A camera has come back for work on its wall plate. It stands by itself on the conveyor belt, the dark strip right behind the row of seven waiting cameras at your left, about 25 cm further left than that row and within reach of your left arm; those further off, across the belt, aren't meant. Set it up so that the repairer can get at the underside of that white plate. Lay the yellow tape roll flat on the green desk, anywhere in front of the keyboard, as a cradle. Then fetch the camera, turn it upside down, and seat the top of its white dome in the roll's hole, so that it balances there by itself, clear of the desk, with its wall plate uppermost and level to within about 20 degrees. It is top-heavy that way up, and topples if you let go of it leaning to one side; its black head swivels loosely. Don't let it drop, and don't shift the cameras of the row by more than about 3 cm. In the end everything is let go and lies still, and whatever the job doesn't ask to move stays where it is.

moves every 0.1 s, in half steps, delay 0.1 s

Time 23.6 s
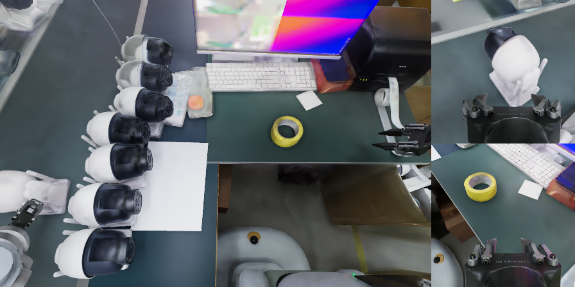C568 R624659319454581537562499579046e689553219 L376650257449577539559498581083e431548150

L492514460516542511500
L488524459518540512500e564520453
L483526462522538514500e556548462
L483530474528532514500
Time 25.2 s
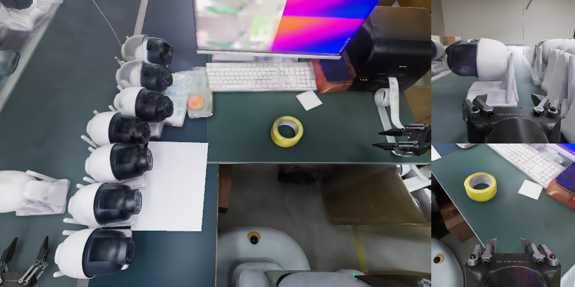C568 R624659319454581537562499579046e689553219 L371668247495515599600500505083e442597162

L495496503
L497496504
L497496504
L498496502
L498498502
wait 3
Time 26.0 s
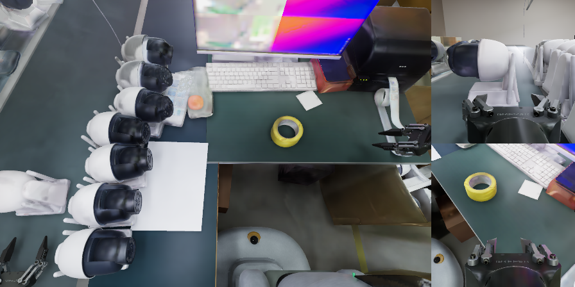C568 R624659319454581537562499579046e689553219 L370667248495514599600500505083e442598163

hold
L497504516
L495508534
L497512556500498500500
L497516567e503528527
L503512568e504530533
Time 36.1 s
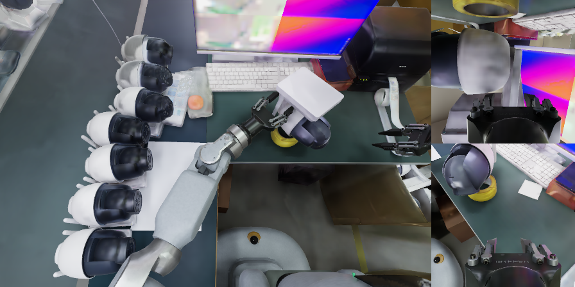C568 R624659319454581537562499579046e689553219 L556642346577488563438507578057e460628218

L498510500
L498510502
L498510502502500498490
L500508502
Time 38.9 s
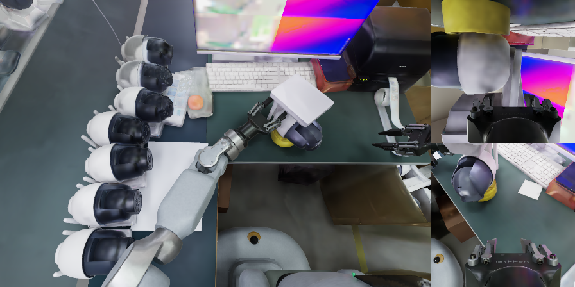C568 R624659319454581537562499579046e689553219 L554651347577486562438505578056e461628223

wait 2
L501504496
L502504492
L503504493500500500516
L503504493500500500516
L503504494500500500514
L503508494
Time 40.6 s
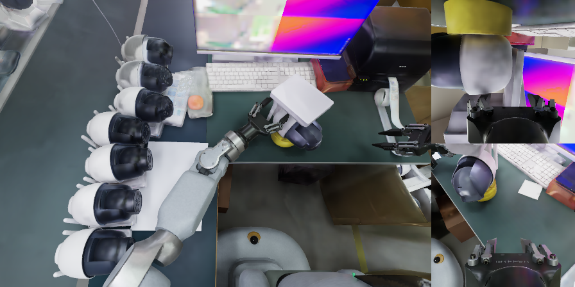C568 R624659319454581537562499579046e689553219 L554651346577485563437505578071e460628222

L477498481
L470496478
L468494477
L470492478
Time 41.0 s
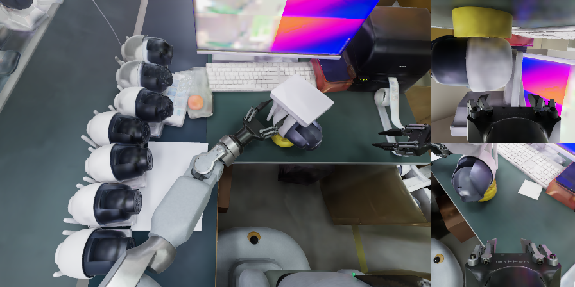C568 R624659319454581537562499579046e689553219 L548652341577486563437505578071e456626217

L463490470
L456488465
L456486465e480490455
L460482466e486492455
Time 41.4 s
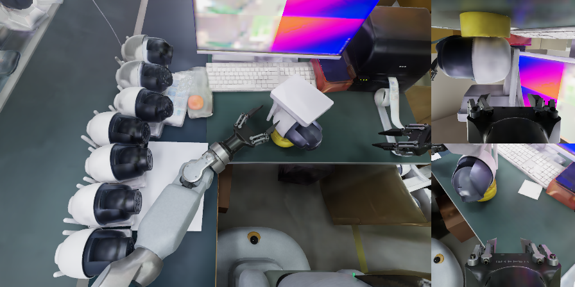C568 R624659319454581537562499579046e689553219 L541651335577486563437505578071e451624212

L468484475
L476488485
L489490494
L496494497e506502491
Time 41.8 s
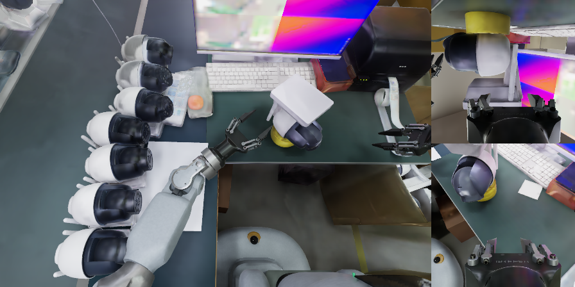C568 R624659319454581537562499579046e689553219 L536650332576486563437505578071e449623206

L500494500e507504493
L500494500
L500496500
L500496500
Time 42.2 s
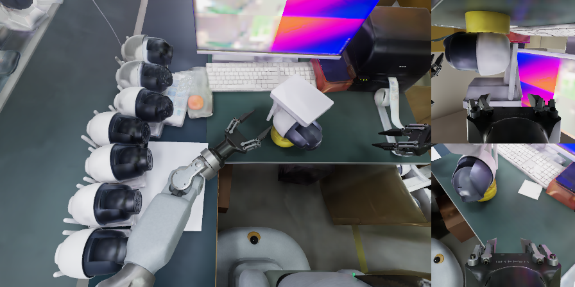C568 R624659319454581537562499579046e689553219 L536649331576485563437505578071e450623206

hold
hold
hold
hold
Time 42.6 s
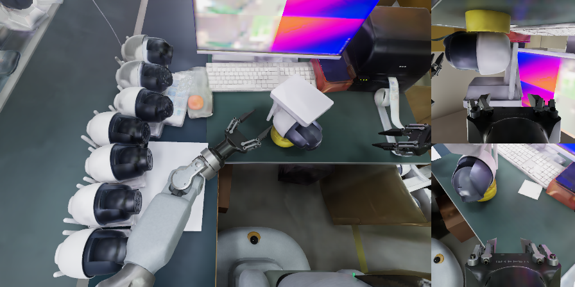C568 R624659319454581537562499579046e689553219 L536649331577485563437505578071e450623206

hold
hold
hold
hold
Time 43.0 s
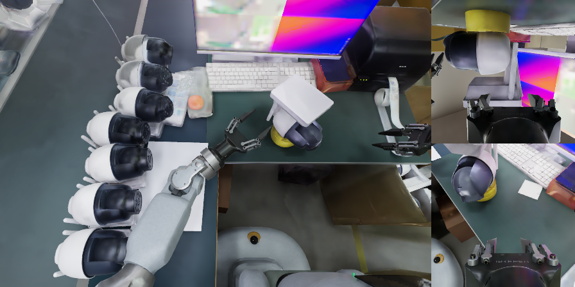C568 R624659319454581537562499579046e689553219 L536649331577485563437505578071e450623206

hold
hold
hold
hold
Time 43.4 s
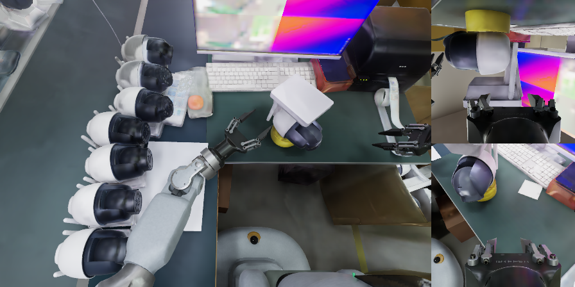C568 R624659319454581537562499579046e689553219 L536649331577485563437505578071e450623206

done
